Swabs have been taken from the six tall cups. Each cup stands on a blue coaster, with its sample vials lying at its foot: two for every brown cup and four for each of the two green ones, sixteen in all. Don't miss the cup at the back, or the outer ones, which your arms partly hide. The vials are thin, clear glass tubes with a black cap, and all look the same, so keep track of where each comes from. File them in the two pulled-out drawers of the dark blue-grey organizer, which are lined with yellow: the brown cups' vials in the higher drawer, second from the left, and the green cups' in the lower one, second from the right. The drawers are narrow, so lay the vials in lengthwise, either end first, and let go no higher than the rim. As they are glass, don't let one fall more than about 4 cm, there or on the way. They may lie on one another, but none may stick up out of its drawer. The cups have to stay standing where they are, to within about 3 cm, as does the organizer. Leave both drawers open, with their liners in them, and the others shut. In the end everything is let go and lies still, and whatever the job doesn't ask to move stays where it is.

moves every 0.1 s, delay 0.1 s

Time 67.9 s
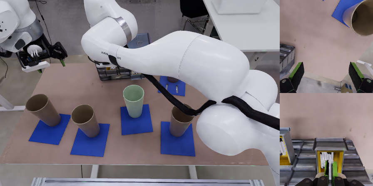C553 R463637399493598521401495490008e554581302 L409620375496599510408500461083e377545253

R501510500
R500504500501500500514
R500502500501500500505
R500500500500500500505
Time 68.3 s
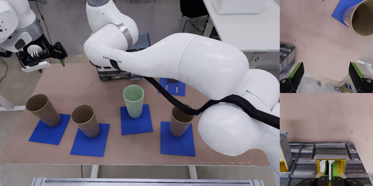C553 R463641399493597522401495490012e554580301 L409620375496599510408500461083e377545253

hold
R500493500
R500488500
R500480499
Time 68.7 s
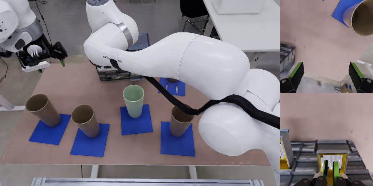C553 R463639399493597522401495490012e555579301 L409620375496599510408500461083e377545253

R500476499
R510480497
R520487495
R543501493499501499510
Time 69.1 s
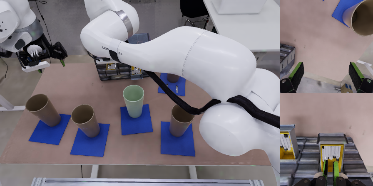C553 R467630398493597521401495490012e558574299 L409620375496599510408500461083e377545253

R557509491498502499510
R566519490497503500508
R566521490496504500500
R565524490496505499500
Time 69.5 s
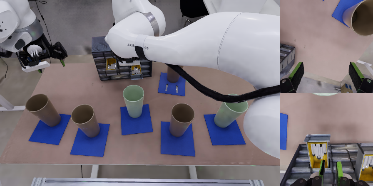C553 R493636395496598517400496496023e572559292 L409620375496599510408500461083e377545253

R563525491495505499500
R561529491495505499500
R561531491496505499500
R559534491497504499500
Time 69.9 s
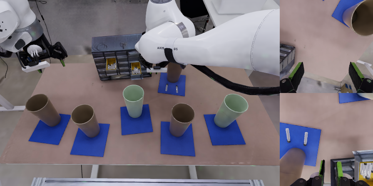C553 R517645392499599511400498503023e581553287 L409620375496599510408500461083e377545253

R557536491497504499500
R552537494498502499500
R546538496
R527532497
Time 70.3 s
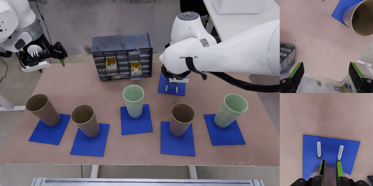C553 R541661389501600507400501508023e587550285 L409620375496599510408500461083e377545253

R513526499
R499512500
R498504501
R498498500
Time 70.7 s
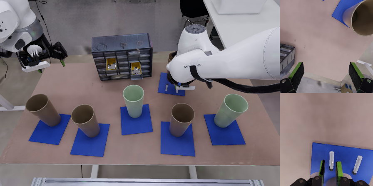C553 R547670389501600507400500508023e588550286 L409620375496599510408500461083e377545253

hold
hold
hold
hold
hold
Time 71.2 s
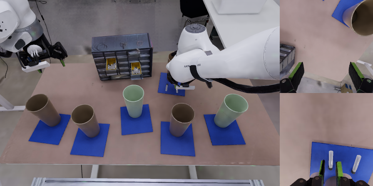C553 R547669389501600507400500508023e588551286 L409620375496599510408500461083e377545253

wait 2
R500510502
R500519503500501500500
R499523504
R499518503
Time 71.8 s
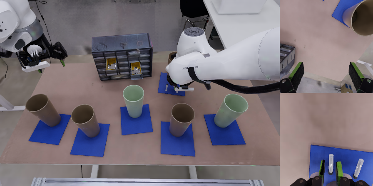C553 R547674389501600507400501508023e587552288 L409620375496599510408500461083e377545253

R499509501
R500506501
R499503501500500500477
R499503501500500500477
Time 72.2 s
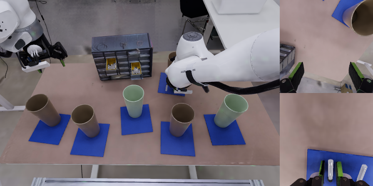C553 R547678390501600507400500509021e585553290 L409620375496599510408500461083e377545253

R499503501500500500480
R500503500500500500491
R498492499500500500492
R496482497500500500492
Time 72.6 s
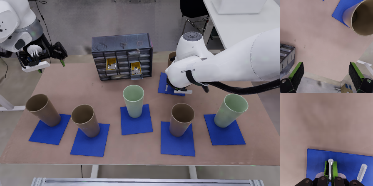C553 R546677390501600507400500509008e586553289 L409620375496599510408500461083e377545253

R482465493500500501492e509491486
R470456490e507491483
R458455492502498500492
R453458497503496500492
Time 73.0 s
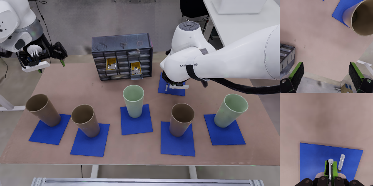C553 R537663387499600508400499507008e587550285 L409620375496599510408500461083e377545253

R449462502504496501492
R449462506504495501492
R446467509505495500492
R443471510505495500492
